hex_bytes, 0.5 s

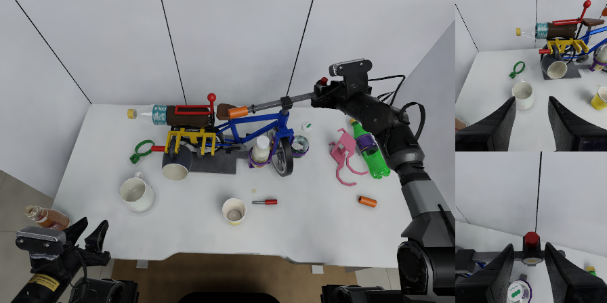R 248 509 476, -22 49 85, 97 -1 26, 38. L -295 558 134, 13 49 86, 99 -1 -14, 40. Camera 850, -1 87 49, 100 1 0

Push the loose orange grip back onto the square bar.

8007FA7158008008009BE8008008008008008009A1
